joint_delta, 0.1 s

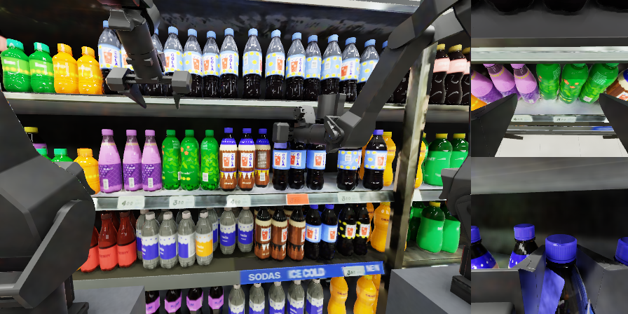R joints 9 95 37 62 -11 0, 451 -147 217, 94 33 6, 34 -94 0, 26. L joints -1 69 73 -44 -1 0, 352 250 287, 77 1 -64, 1 -100 0, 86. Camera -134 77 194, 99 -8 -11, -8 -100 1

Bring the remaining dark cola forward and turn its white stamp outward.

R456514515498377504490
